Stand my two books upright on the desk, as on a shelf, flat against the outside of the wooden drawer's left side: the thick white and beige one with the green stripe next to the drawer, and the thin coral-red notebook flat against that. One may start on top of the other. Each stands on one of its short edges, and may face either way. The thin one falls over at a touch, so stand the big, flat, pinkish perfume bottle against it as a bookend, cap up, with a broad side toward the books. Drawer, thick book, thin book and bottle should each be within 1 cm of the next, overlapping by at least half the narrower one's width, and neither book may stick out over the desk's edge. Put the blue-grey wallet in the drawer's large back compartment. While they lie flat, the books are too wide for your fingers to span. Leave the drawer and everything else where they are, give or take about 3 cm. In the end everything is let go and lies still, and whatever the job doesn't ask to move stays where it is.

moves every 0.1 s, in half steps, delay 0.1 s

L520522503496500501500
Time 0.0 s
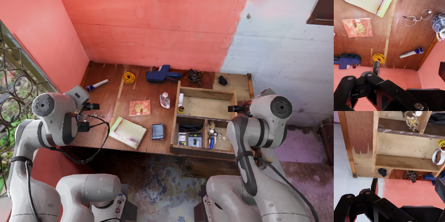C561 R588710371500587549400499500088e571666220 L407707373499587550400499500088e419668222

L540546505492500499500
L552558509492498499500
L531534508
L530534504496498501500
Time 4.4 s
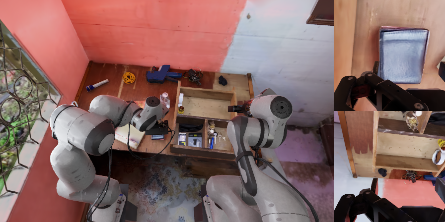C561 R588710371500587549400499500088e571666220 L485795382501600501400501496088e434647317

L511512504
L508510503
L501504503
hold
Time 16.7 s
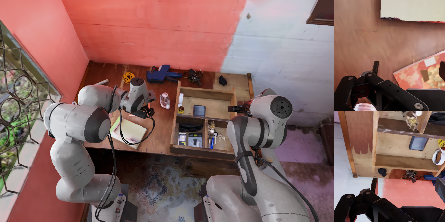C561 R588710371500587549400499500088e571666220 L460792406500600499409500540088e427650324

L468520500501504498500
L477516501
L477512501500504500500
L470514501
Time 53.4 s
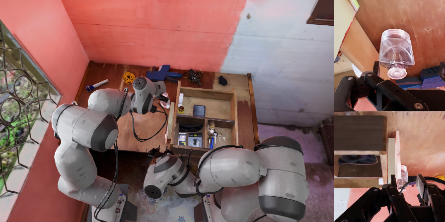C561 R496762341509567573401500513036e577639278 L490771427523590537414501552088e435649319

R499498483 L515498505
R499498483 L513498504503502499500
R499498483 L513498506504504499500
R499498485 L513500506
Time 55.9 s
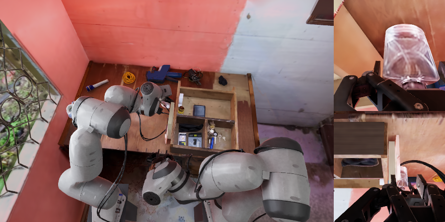C561 R495761336510567574401500513036e578639277 L499787436525588540416500554076e442660335

L500500500498500499479
L500500500498500499480
L500500500500500500480
hold
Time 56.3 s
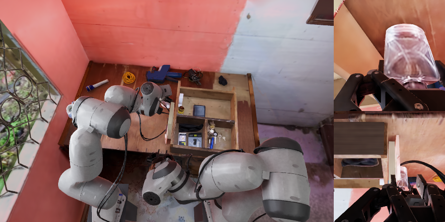C561 R495761336510567574401500513036e577639277 L499787436526588539416501554075e442660335

hold
hold
hold
L500460500
L500420500
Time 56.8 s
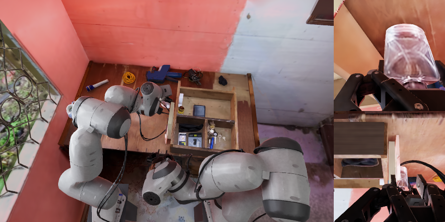C561 R495761336510567574401500513036e577639277 L499785436526588540416500554075e442659333

L499432497
L497478495
L499516502
L501504504
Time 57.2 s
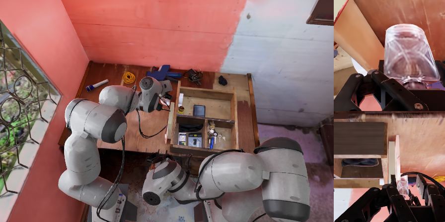C561 R495761336510567574401500514036e577639277 L498778435525588539416500554075e440655329

L501490504
L499494502
hold
hold
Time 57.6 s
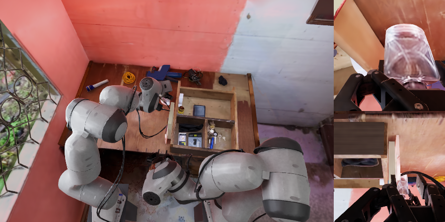C561 R495761336510567574401500514036e577639277 L499777436525588539416500554075e439655329

hold
L477500482500516500490
L453498463500532500490
L453494470500522500490
L470494463501522498490
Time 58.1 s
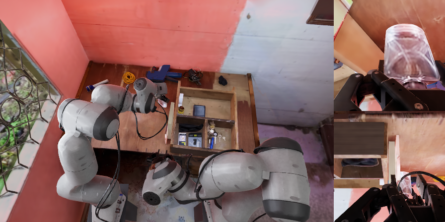C561 R495761336510567574401500514036e577639277 L490777432530589536424500565075e431653329

L489500444499532497490
L470500458499522497490
L467498460500522500490
L494496441500532500490
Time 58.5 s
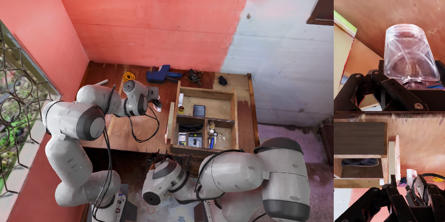C561 R495761336510567574401500514036e577639277 L487777423537589529438500578075e421651326

L485500451501522498490
L477500454500522500490
L497500440501532498490
L491500453498522499490
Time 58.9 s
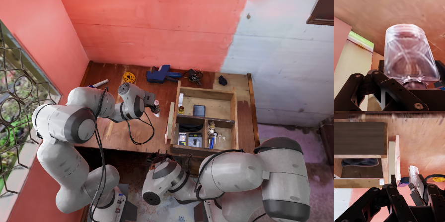C561 R495761336510567574401500514036e577639277 L485777411542588520456500590075e415649322

L485502455500520500490
L501502439500532500490
L497502451500522500490
L494504454500520500490
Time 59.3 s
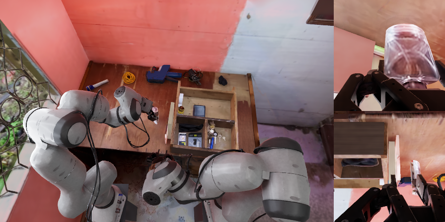C561 R495761336510567574401500514036e577639277 L482778401545589513472501596075e410647318

L511504441501532498490
L504506451498522499490
L505504460501522498490
L523506444501532498490
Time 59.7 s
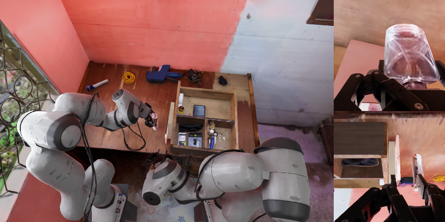C561 R495761336510567574401500514036e577639277 L484779391547588504491500600075e408647316

L516508453498522499490
L518508470500518500490
L529506470502522501490
L532510466500522500490
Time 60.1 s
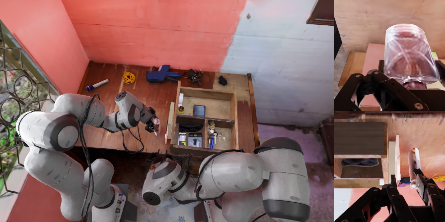C561 R495761336510567574401500514036e577639277 L489781381547588496508500600075e407647316

L516506482500514500490
L515510494
L517510499
L522512497
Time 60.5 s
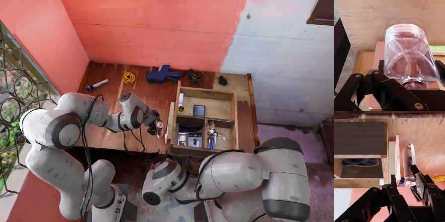C561 R495761336510567574401500514036e577639277 L493783379546588493515500599075e408648319

L515510499
L513508500
L513508500
L513510500
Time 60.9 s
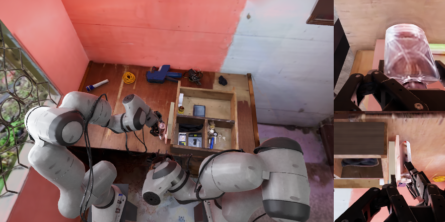C561 R495761336510567574401500514036e577639277 L495785378546589493515500599075e409649322

L510512501
L506506502
hold
hold
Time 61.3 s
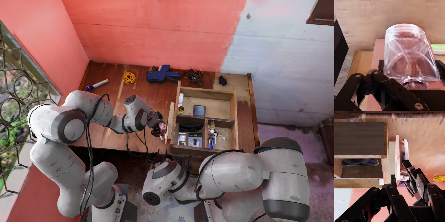C561 R495761336510567574401500514036e577639277 L496787378546588493515500599075e410650324

hold
hold
L502500501500500500514
L502500501500500500512
L500500500500500500513
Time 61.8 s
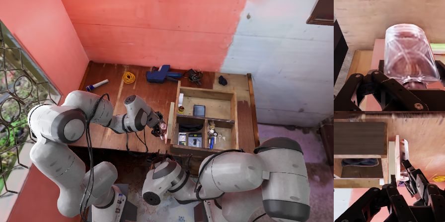C561 R495761336510567574401500514036e577639277 L497787378546589493514500599081e410650324

L501500498500500500506
hold
hold
hold
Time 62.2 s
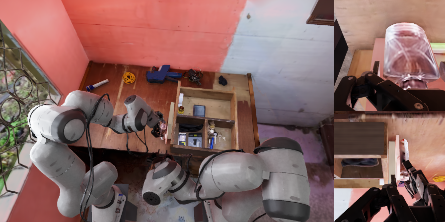C561 R495761336510567574401500514036e577639277 L497787378546589493514500599087e409649322

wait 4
L489480503
L478458503
L461436504
L470448501
L471446499
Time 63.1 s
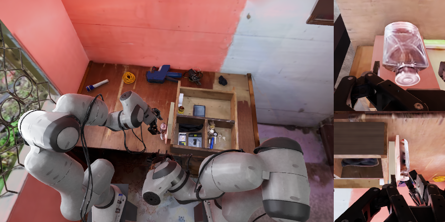C561 R495761336510567574401500514036e577639277 L491776380546589494514500599087e406646313

L477456499
L482474498
L497496495
L506504496
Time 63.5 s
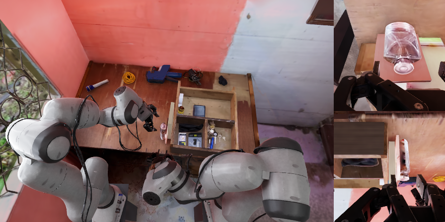C561 R495761336510567574401500514036e577639277 L488770379546588493515500599087e403644307

hold
hold
hold
hold
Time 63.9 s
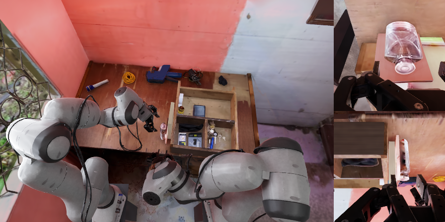C561 R495761336510567574401500514036e577639277 L488771380546589493515500599087e403644307

hold
hold
hold
hold
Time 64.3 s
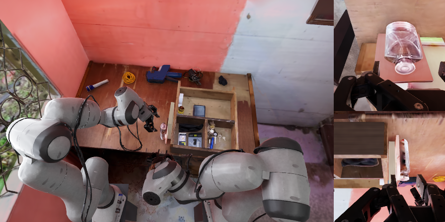C561 R495761336510567574401500514036e577639277 L488771380546589493514500599087e404644307

hold
hold
hold
hold
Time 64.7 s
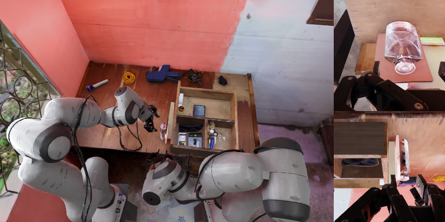C561 R495761336510567574401500514036e577639277 L488771380546589493514500599087e404644307

hold
hold
hold
hold
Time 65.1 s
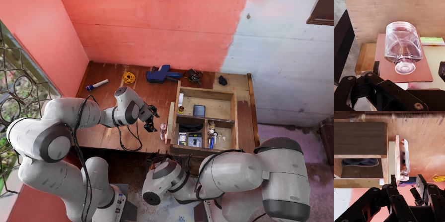C561 R495761336510567574401500514036e577639277 L488771380546589493514500599087e404644307

done
